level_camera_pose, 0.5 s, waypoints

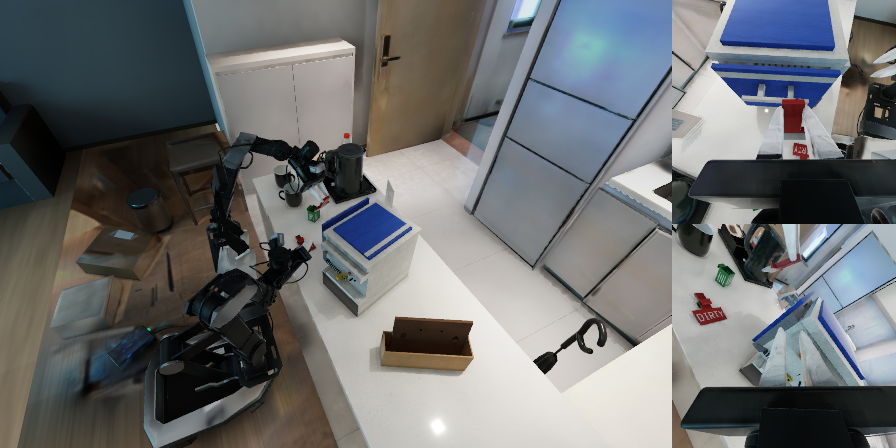R -97 801 713, 44 14 88, 68 -70 -23, 19. L -46 763 917, 59 51 -62, -72 -1 -70, 28. Camera 1055, 0 70 71, 100 0 0
R476700428544514588568430477019 L488691479559551438428499430028

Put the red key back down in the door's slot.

R476700428545514588567430477018 L504675473565520426425499434000
